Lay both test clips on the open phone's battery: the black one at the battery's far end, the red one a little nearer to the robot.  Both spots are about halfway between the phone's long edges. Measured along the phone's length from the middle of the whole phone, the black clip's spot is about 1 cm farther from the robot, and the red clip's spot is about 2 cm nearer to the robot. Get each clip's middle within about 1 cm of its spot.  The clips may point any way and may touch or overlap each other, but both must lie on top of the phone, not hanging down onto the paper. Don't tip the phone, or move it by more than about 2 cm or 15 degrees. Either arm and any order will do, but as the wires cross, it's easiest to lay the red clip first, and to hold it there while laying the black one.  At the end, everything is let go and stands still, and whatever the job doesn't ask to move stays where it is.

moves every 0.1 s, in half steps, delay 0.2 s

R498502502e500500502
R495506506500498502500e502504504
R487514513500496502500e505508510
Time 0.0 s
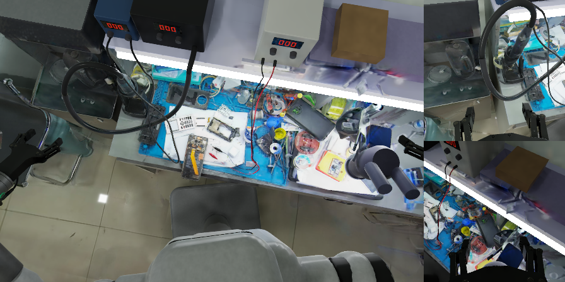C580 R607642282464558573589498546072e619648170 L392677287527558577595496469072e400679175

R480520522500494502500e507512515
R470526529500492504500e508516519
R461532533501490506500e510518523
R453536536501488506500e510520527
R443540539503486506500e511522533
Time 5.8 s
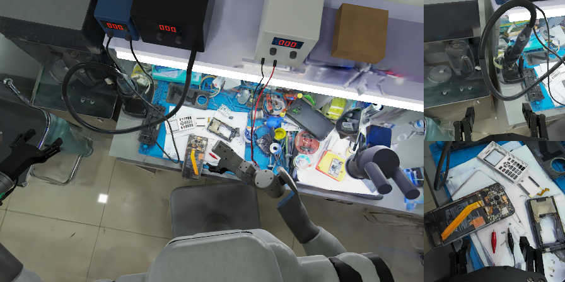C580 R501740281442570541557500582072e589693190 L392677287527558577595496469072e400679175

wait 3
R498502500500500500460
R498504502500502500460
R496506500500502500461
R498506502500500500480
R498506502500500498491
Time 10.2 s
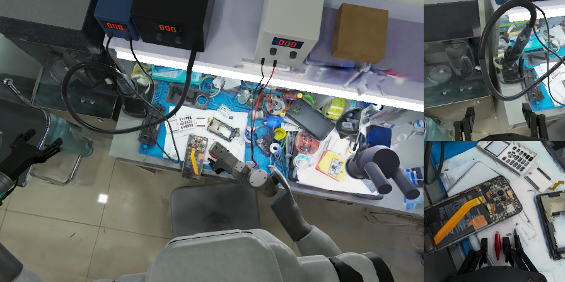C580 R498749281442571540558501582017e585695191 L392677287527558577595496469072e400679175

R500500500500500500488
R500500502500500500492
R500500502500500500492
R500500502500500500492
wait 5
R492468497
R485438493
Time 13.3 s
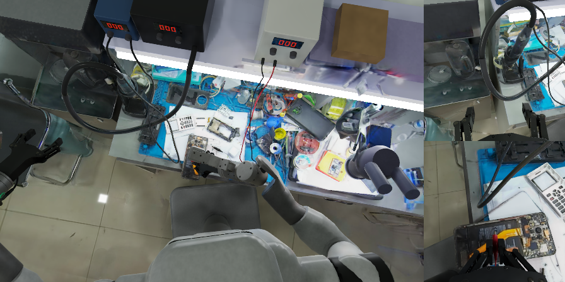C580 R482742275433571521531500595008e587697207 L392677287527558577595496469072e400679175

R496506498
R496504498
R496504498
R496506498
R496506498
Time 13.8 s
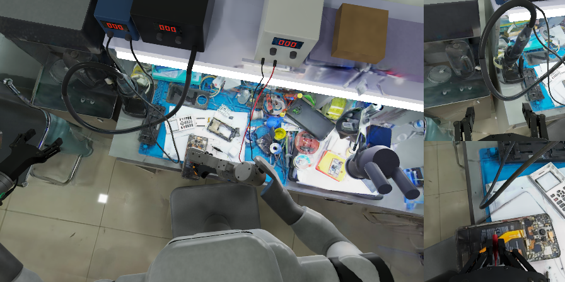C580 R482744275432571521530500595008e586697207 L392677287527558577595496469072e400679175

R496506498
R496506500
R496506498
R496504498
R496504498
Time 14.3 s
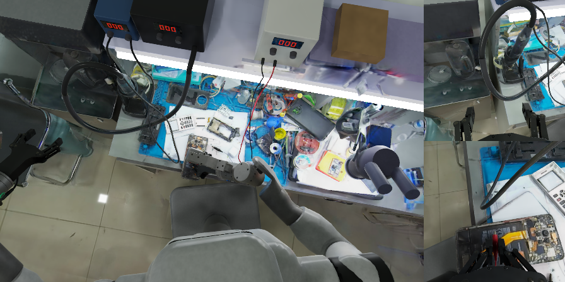C580 R481745274432571521530500595008e585698207 L392677287527558577595496469072e400679175

hold
hold
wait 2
R500500500500498500514
R500500500500498500510
R500500500500500500508
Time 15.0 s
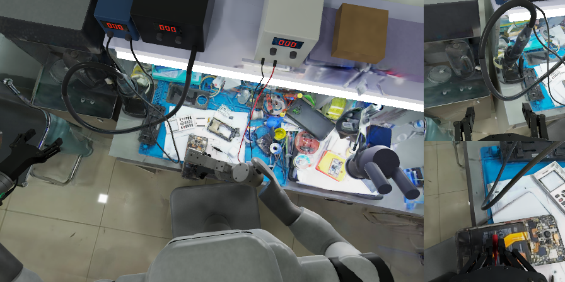C580 R480746274432571521530500595013e585698207 L392677287527558577595496469072e400679175

hold
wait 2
R523482510497498492500
R546464520494498482500
R545468528499500484500
R530486526501500490500
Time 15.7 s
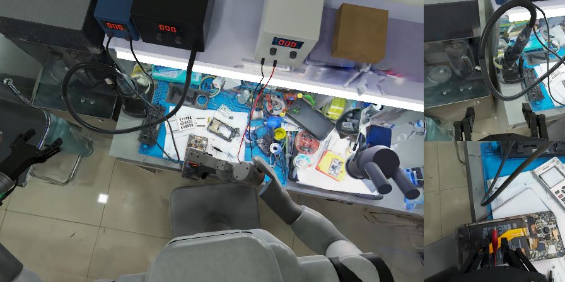C580 R485743275437575518530502595017e586697210 L392677287527558577595496469072e400679175

R527500516497498490500
R528500518497498488500
R528500518497500488500
R523500514497500490500
R523502512497498490500
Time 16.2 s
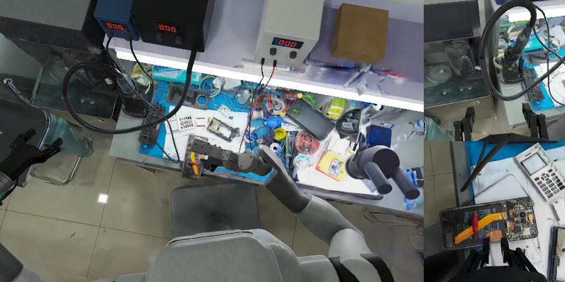C580 R492742280445581517530500595017e590695218 L392677287527558577595496469072e400679175

R519502510497498492500
R517502511e500500504
R515504509e498502496
R513506507498500498500
R513506507
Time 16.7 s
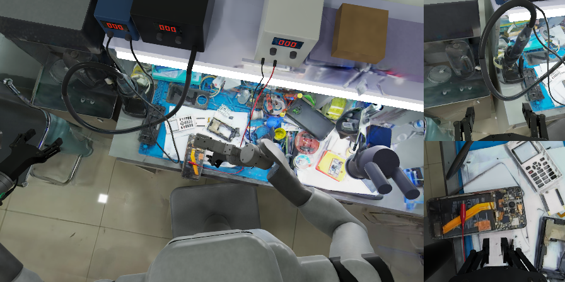C580 R497743283449584516529500596017e591694221 L392677287527558577595496469072e400679175

R513504507
R512504505
R510504505498500498500
R510504503
R508502503
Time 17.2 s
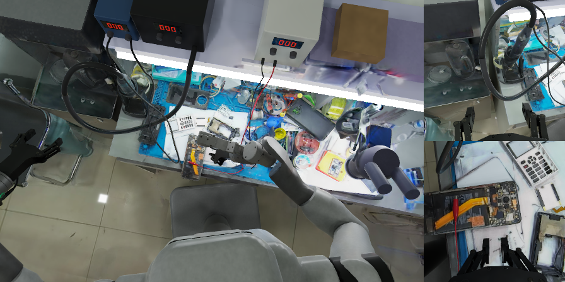C580 R499744284450585516530500596017e592694221 L392677287527558577595496469072e400679175

R508502503e496504494
R508502503e494504495
R504502502498500498500
R504502502
R504500502
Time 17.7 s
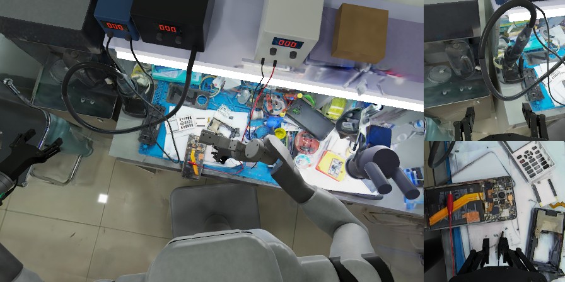C580 R501744286451586515530500596017e591694221 L392677287527558577595496469072e400679175

R504502502
R506502501
R506502501e493504493
R506502501e493504493
R504502500
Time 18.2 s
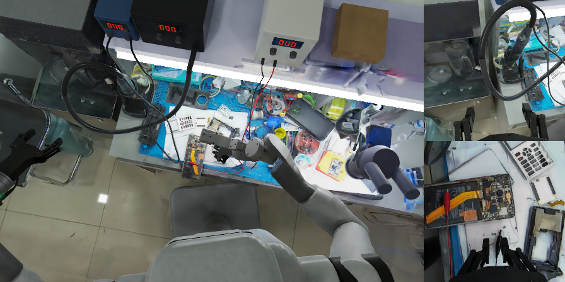C580 R502745287452586516529499596017e591694221 L392677287527558577595496469072e400679175

R506502501
R506502499498500498500
R504502498
hold
Re494504495
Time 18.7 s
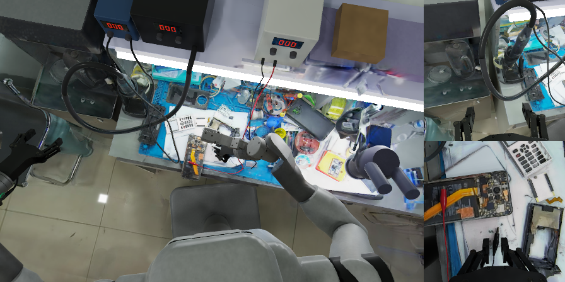C580 R503745287452586515530499595017e591695221 L392677287527558577595496469072e400679175

Re494504495
hold
hold
hold
R500502500
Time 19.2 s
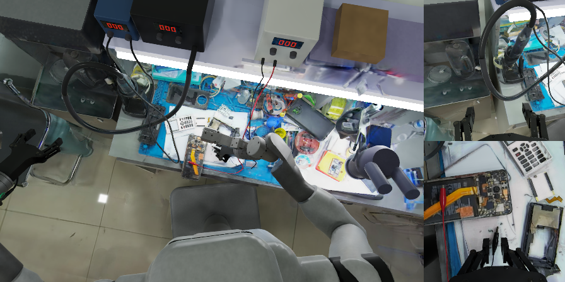C580 R503745287452587515529500596017e590695220 L392677287527558577595496469072e400679175

R500504500
R502506500
R502506500
R502506500500498500500
R500506500
R502506500
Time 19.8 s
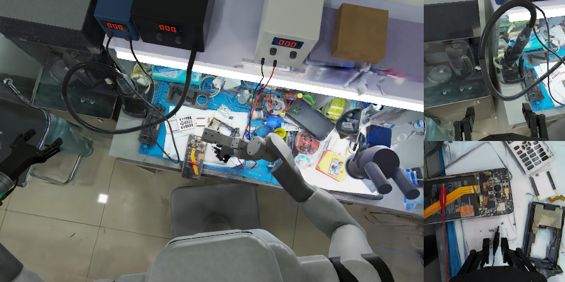C580 R503747287452587514529500596017e590695220 L392677287527558577595496469072e400679175

R502506500
R502506500e491504491
R502506502e491504491
R498504498
R500506500
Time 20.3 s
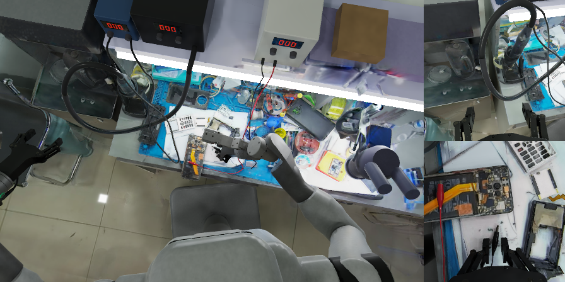C580 R504748287452587514528500596017e589695219 L392677287527558577595496469072e400679175

R500506502
R500504502
R500502502
R500504502
R500504504
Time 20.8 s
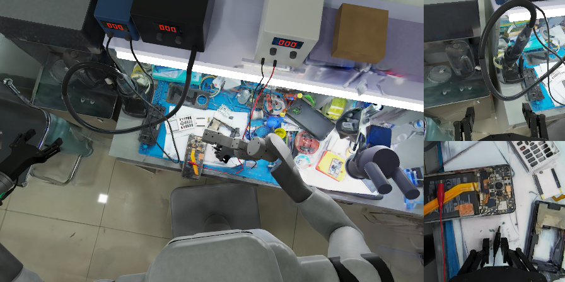C580 R504749286452587514528500596017e589696218 L392677287527558577595496469072e400679175

R500504504
R500500500
hold
hold
hold
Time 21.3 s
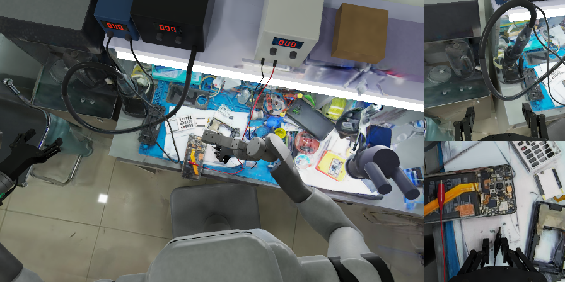C580 R503749286452587514528501596017e589696218 L392677287527558577595496469072e400679175

R500500502500500500482
R500500502500500500482
R500500502500500500491
R500500502500500500492
R500500502500500500492
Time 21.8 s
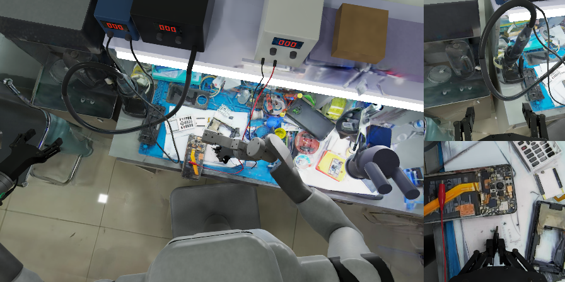C580 R503749286452587514528500596008e588696219 L392677287527558577595496469072e400679175

R500500502500500500492
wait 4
R490480495486498505492
R477460492473498512492
R474466500473498512492
R472484502477496512492
R476494498481496510492e498490542
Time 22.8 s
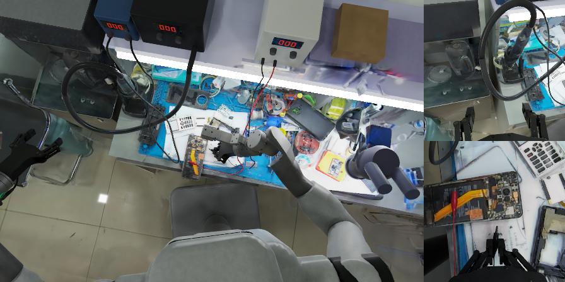C580 R500745285447585500526516595008e588695224 L392677287527558577595496469072e400679175

R476496496485494507492e502488542
R482502500490494501492
R478498496490494503492
R473496492490494505492
R480496496492494505492e503486532
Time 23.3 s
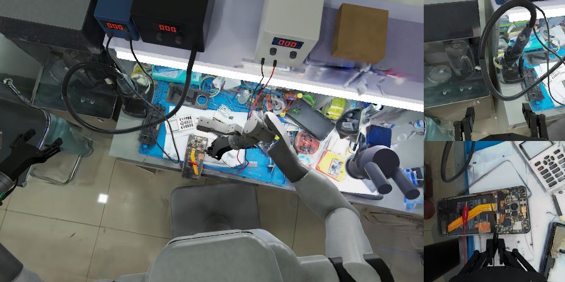C580 R494744283442581486521531593008e586693233 L392677287527558577595496469072e400679175

R481496494496494502492e507484532
R490502505
R486500499
R484500497500498500492
R486500497e502492518
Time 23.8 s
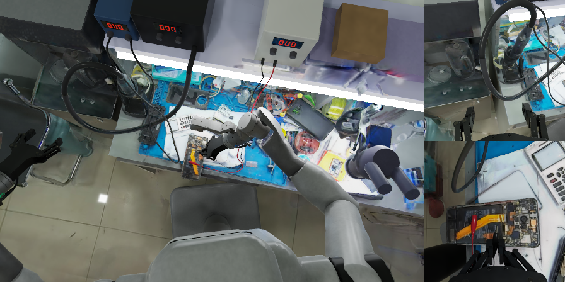C580 R490744282442579482517534592008e585692239 L392677287527558577595496469072e400679175

R488498499500496500492e504490520
R496502502
R492500499
R490498495
R490498497
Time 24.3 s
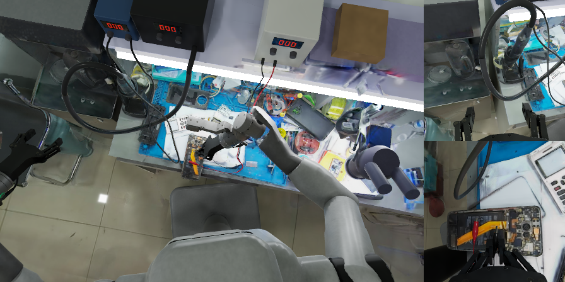C580 R487744282442579481515534593008e584690242 L392677287527558577595496469072e400679175

R492498499500498500492e503492514
R492498499e505490516
R498502502
R496502500
R494500501502498500492
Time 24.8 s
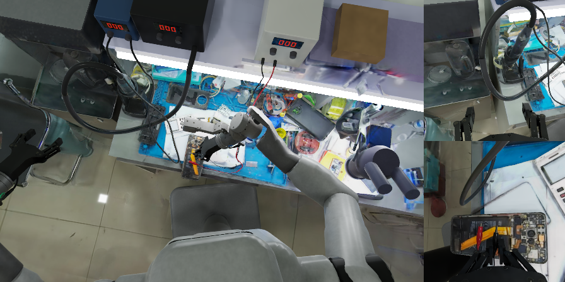C580 R485744281442579480514534593008e584690243 L392677287527558577595496469072e400679175

R492498499
R492498501
R492498501
R492500501
R492500499500498500492
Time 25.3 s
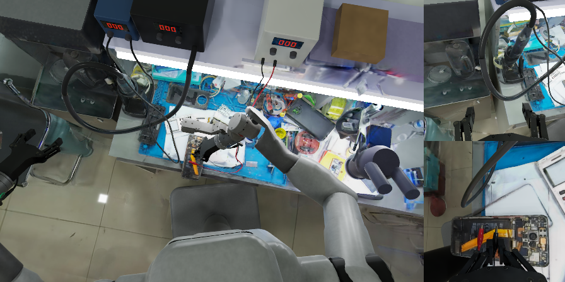C580 R484744281442579479513534593008e583689244 L392677287527558577595496469072e400679175

R496500500e501494512
Re505494510
hold
hold
hold
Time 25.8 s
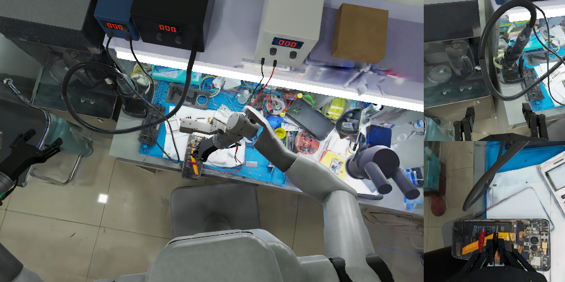C580 R483744281442579479512534593008e583689245 L392677287527558577595496469072e400679175

R500502502514498497493
R500506504528496494493
R500506496530494493493
R501506494530494493493
R502506496529494491493
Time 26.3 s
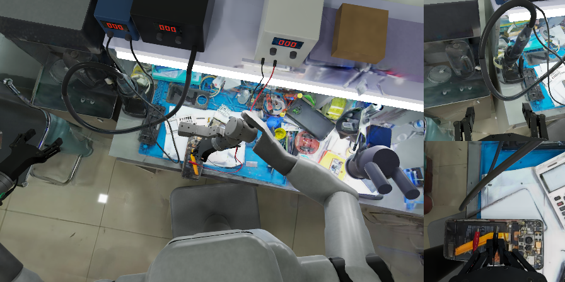C580 R483745282446583490512519597008e584689243 L392677287527558577595496469072e400679175

R499506494529494491493
R497504494518496496493
R499504492
R502504500500500500514
R502502500500500500509
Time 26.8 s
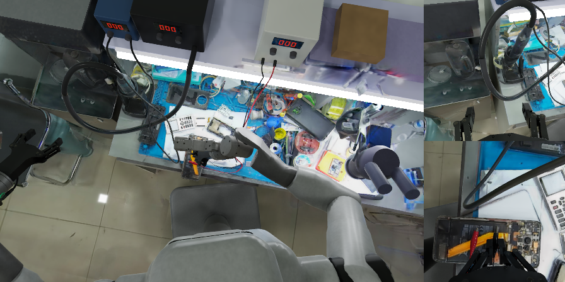C580 R483746282450586504509500600008e586690241 L392677287527558577595496469072e400679175

R500502500500500500507
hold
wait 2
R500486500
R500474500
R512460497503506506500
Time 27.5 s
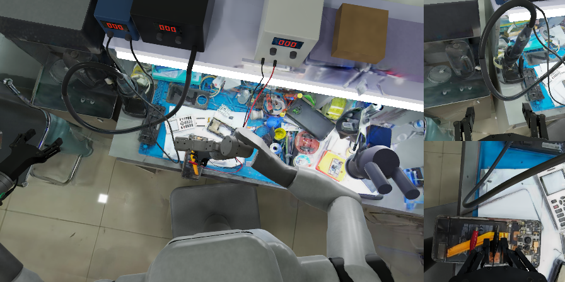C580 R483746282450586504509500600016e588690239 L392677287527558577595496469072e400679175

R525454492503514512500
R535458487504520518500
R537460485502524520500
R539464483502526520500
R537464483504526522500
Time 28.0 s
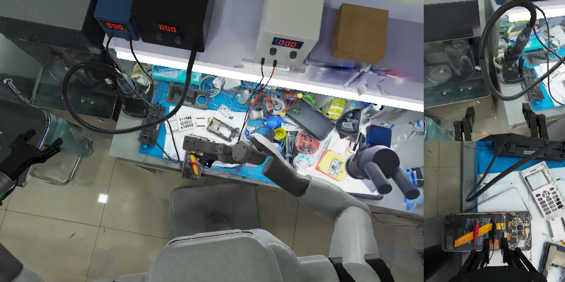C580 R489735281442580514522498598016e593691230 L392677287527558577595496469072e400679175

R523480484501514512500
R511498489
Re495504492
Re495504492
R496498496
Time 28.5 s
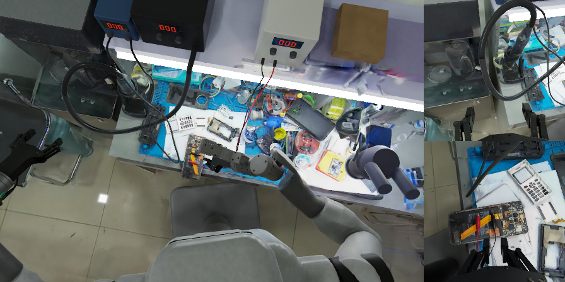C580 R494731279437575523532499595016e598692215 L392677287527558577595496469072e400679175

R498498496
R498498496
hold
hold
hold
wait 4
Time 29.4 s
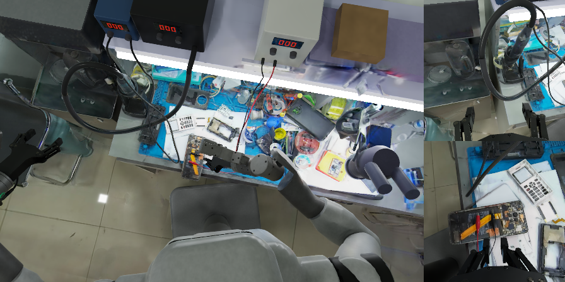C580 R494731279437574522532499595016e597692215 L392677287527558577595496469072e400679175

hold
hold
hold
hold
hold
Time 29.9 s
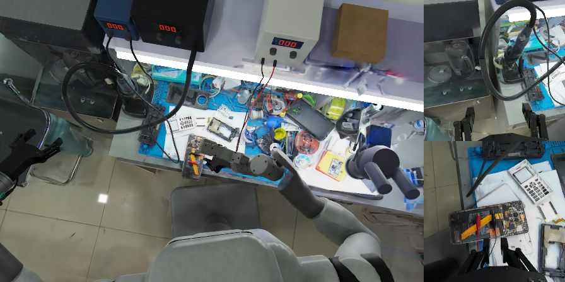C580 R494731278437574522532499595016e597692215 L392677287527558577595496469072e400679175

hold
hold
hold
hold
hold
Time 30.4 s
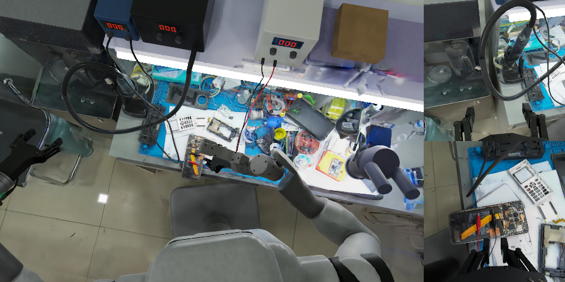C580 R494731278437574522532499595016e597692215 L392677287527558577595496469072e400679175

done
